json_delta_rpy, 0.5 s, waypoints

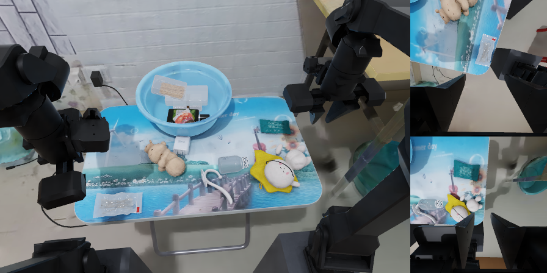R 263 -274 144, -1 0 -100, 2 -100 0, 30. L 169 231 145, -1 0 -100, -97 -23 1, 73. Camera -97 9 578, 61 -4 -79, -8 -100 -1

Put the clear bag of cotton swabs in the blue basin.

{"left": {"position": {"x": -4.2, "y": -38.0, "z": -90.3}, "rotation": {"roll": 0.0, "pitch": -0.2, "yaw": -13.5}, "grip": 0.85}}
